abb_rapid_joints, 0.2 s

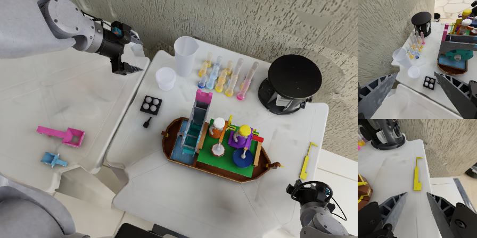R joints -33 -21 -34 -99 96 -25 -31, 364 -351 39, 70 -8 -71, -11 -99 0, 40. L joints -45 -39 83 -91 -75 -10 -30, 492 279 291, 43 -49 -76, -88 -40 -25, 82. Camera 100 12 897, 37 13 -92, 34 -94 0
T_ROB_R: MoveAbsJ [-33.2,-21.1,-33.6,-98.7,95.7,-24.8,-30.7], vmax, fine, tool0;
T_ROB_R: g_MoveTo 40.1;
T_ROB_L: MoveAbsJ [-45.5,-39.4,82.9,-90.6,-75.3,-10.4,-29.7], vmax, fine, tool0;
T_ROB_L: g_MoveTo 81.8;

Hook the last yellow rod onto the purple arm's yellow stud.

T_ROB_R: g_MoveTo 38.8;
T_ROB_L: MoveAbsJ [-45.2,-39.6,82.6,-89.8,-78.2,-7.3,-30.3], vmax, fine, tool0;
T_ROB_L: g_MoveTo 82.5;
